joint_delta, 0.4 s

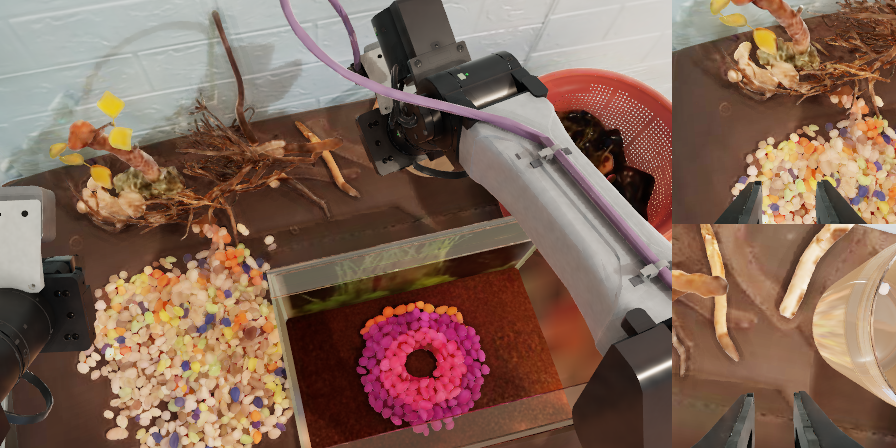R joints 10 117 102 -50 1 -2, 487 -141 148, 42 7 -90, 21 -98 3, 16. L joints -2 75 66 -37 6 6, 371 204 236, 68 -12 -72, -17 -99 0, 21. Camera 150 0 754, 37 -8 -92, -22 -98 0

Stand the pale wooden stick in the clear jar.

R533514454580506442499 L500500500500500500501
